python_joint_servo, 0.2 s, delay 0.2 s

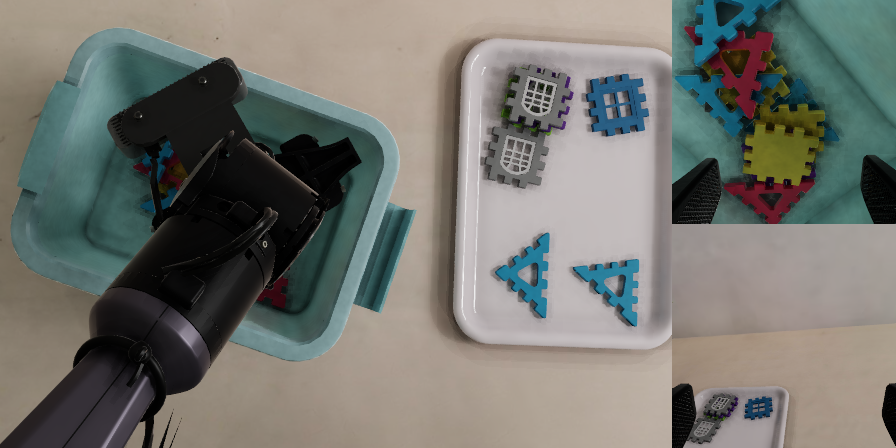R joints -3 -1 0 5 12 2, 188 -281 225, 99 11 -12, 9 -99 -12, 100. L joints -34 107 -68 5 52 -66, 309 128 73, 8 4 -100, 52 -85 1, 75. Camera 264 103 729, 5 -6 -100, 3 -100 7
right.servo_j([-0.055, -0.016, 0.001, 0.090, 0.205, 0.026])
right.gripper.move(0.100)
left.servo_j([-0.596, 1.875, -1.192, 0.090, 0.909, -1.148])
left.gripper.move(0.075)

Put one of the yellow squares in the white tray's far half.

left.servo_j([-0.593, 1.884, -1.185, 0.099, 0.903, -1.145])
left.gripper.move(0.076)
